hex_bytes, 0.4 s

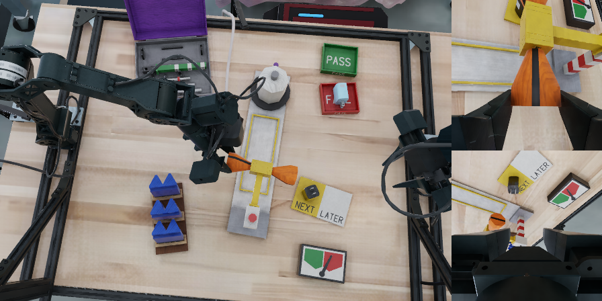R 328 724 151, -54 82 -20, 35 0 -94, 41. L 11 845 205, 51 78 -35, -19 -29 -94, 42. Camera 964, 0 97 26, 100 0 0

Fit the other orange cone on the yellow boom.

8008008008008008007948017F88005037F05EBFFF
